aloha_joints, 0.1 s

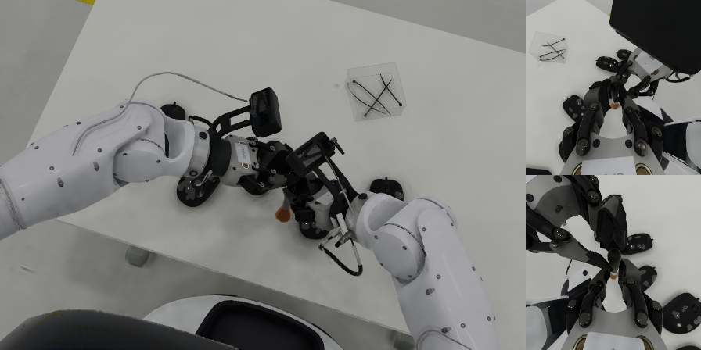R joints -65 -69 47 -78 -42 -26 43, 441 27 144, 22 76 -61, 83 -47 -29, 14. L joints 53 -54 -27 -77 28 -33 -18, 454 34 187, 24 -86 -46, -86 -41 30, 13. Camera 137 -27 1121, 31 10 -95, 31 -95 0
[0.921, -0.936, -0.468, -1.349, 0.493, -0.574, -0.317, 0.11, -1.140, -1.210, 0.816, -1.362, -0.737, -0.449, 0.746, 0.12]

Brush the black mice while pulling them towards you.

[0.919, -0.938, -0.468, -1.343, 0.492, -0.575, -0.318, 0.34, -1.141, -1.211, 0.815, -1.366, -0.737, -0.447, 0.746, 0.00]
